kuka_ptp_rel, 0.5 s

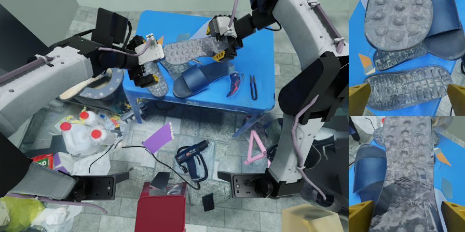R joints 7 136 131 -76 -43 -101, 474 -142 145, 3 70 -71, 93 24 28, 80. L joints -23 106 78 -27 22 49, 411 73 125, 36 -54 -76, -93 -26 -25, 94. Camera 85 -1 609, 28 -1 -96, -1 -100 1

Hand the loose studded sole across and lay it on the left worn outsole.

R: PTP_REL {A1 0.01, A2 -0.08, A3 -0.06, A4 0.00, A5 -0.01, A6 0.02}
R: GRIP(38.4)
L: PTP_REL {A1 0.06, A2 0.30, A3 0.51, A4 -0.51, A5 0.10, A6 0.14}
